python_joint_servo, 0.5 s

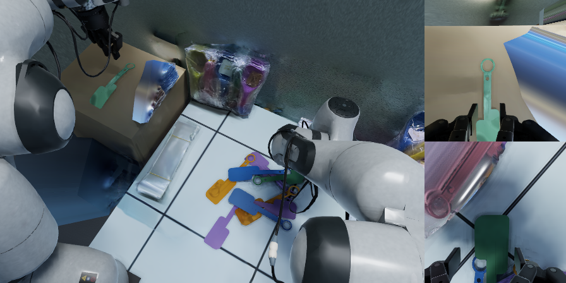R joints 18 23 -5 -122 5 145 63, 557 -131 44, -1 0 -100, -81 -59 1, 74. L joints 19 16 10 -97 -8 110 36, 562 533 256, -1 -10 -100, -8 -99 10, 33. Camera 84 -38 954, 43 20 -88, 43 -90 0
right.servo_j([0.316, 0.408, -0.089, -2.137, 0.080, 2.534, 1.107])
right.gripper.move(0.074)
left.servo_j([0.324, 0.285, 0.181, -1.698, -0.132, 1.916, 0.622])
left.gripper.move(0.033)

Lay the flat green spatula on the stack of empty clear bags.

right.servo_j([0.316, 0.415, -0.088, -2.145, 0.081, 2.550, 1.108])
right.gripper.move(0.073)
